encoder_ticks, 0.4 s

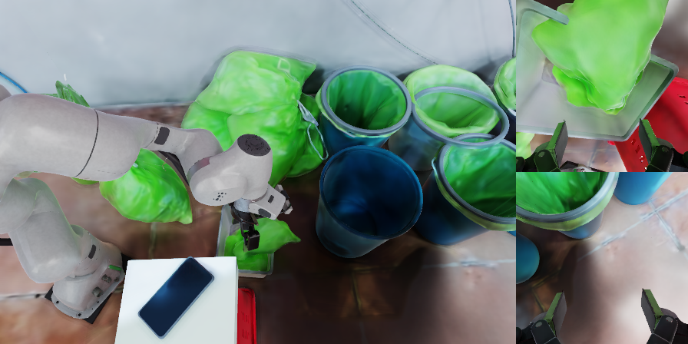R joints -3 -62 -8 -160 -4 125 -5, 346 -532 381, 46 0 -89, -2 -100 0, 88. L joints -29 -2 -25 -138 -16 126 2, 226 91 158, -25 -1 -97, -68 -71 18, 84. Camera -33 -78 1065, 44 21 -87, 42 -91 0
2009,1339,1962,222,2005,3467,1988,88,1716,2021,1764,474,1862,3486,2072,84

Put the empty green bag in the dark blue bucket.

2009,1339,1962,222,2005,3467,1988,88,1722,2163,1769,529,1863,3475,2067,85
